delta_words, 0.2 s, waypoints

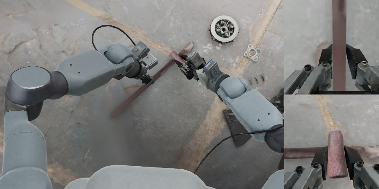R 138 1404 432, -55 62 56, 73 1 69, 26. L 32 1426 349, 36 93 -1, 65 -27 -71, 20. Camera 1442, 0 98 20, 100 0 0

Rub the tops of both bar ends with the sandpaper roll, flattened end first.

R right 16 away 11 cw 1 tipright 1 close 26 L left 3 down 3 near 1 tipleft 1 close 20
